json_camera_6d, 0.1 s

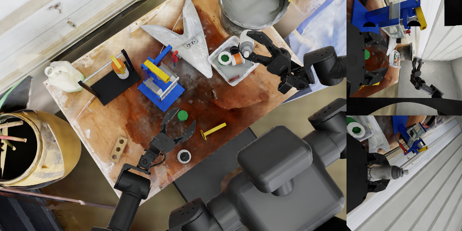R 258 -271 976, -85 -52 -4, 38 -58 -72, 50. L 52 -2 1078, 60 -75 27, 79 60 -8, 74. Camera 1210, 0 -12 -99
{"right": {"position": [0.258, -0.271, 0.976], "rotation": [-0.354, 0.628, -0.693, 0.384, -0.578, -0.720], "gripper": 0.050}, "left": {"position": [0.052, -0.002, 1.078], "rotation": [0.108, -0.262, -0.959, 0.793, 0.605, -0.076], "gripper": 0.074}}

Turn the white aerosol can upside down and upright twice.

{"right": {"position": [0.258, -0.272, 0.973], "rotation": [-0.429, 0.730, -0.532, 0.307, -0.436, -0.846], "gripper": 0.008}, "left": {"position": [0.052, -0.002, 1.078], "rotation": [0.107, -0.262, -0.959, 0.793, 0.605, -0.076], "gripper": 0.075}}
